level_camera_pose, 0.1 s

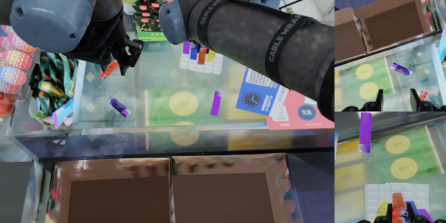R 113 659 546, 0 100 0, -98 0 18, 23. L -105 514 371, 0 100 0, -96 0 26, 40. Camera 751, 1 89 46, 100 -1 0
R528665386500600500402500518023 L474628343500600500404500526040

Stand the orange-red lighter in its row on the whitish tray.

R529666387500600500402500518000 L474629343500600500404500527040
